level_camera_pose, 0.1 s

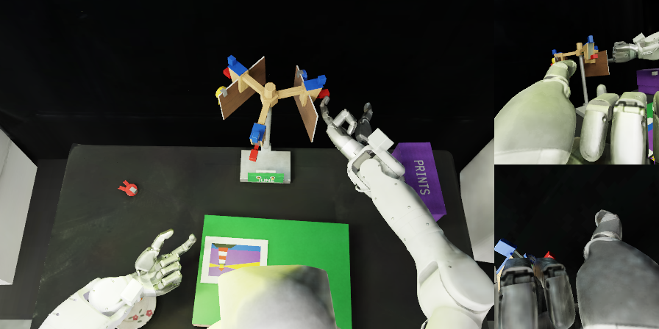R 261 970 670, 22 -25 94, 97 1 -23, 92, tips -62 -45 199, -60 -152 199, -22 -77 99, -1 -79 92, 17 -86 81. L -163 1032 321, 55 -63 55, 76 65 -2, 48, tips -50 70 198, -49 127 199, -20 76 100, 0 77 94, 19 84 83. Camera 1232, 0 90 45, 100 1 0
R565743417522475594597501477092t500500500i500500500m500500500r500500500l500500500 L459758330555437555576565498048t500500500i500500500m500500500r500500500l500500500

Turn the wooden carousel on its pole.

R565742420521475595598500479095 L459758330556437555576565498049i500499500
